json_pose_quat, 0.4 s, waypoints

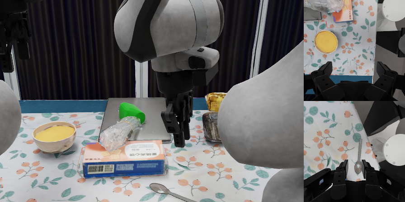R 276 -103 157, -6 -13 -99, -92 39 0, 28. L 328 251 303, -2 0 -100, -100 1 2, 85. Camera -375 -49 534, 91 1 -41, 2 -100 0
{"right": {"position": [0.276, -0.103, 0.157], "rotation": [0.062, 0.552, -0.831, 0.040], "gripper": 0.028}, "left": {"position": [0.328, 0.251, 0.303], "rotation": [0.006, 0.703, -0.711, -0.006], "gripper": 0.085}}

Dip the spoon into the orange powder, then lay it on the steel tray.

{"right": {"position": [0.265, -0.082, 0.090], "rotation": [0.076, 0.516, -0.852, 0.046]}}
